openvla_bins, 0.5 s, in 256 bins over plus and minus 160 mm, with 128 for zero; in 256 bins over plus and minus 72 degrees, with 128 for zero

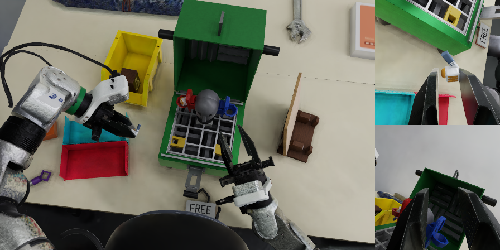R 78 19 516, -39 -91 -14, 90 -34 -28, 26. L -117 11 606, 69 43 58, 17 69 -71, 16. Camera 683, 0 -40 -92

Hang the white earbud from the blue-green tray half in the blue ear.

116 132 127 136 135 122 82 172 122 92 106 171 98 6
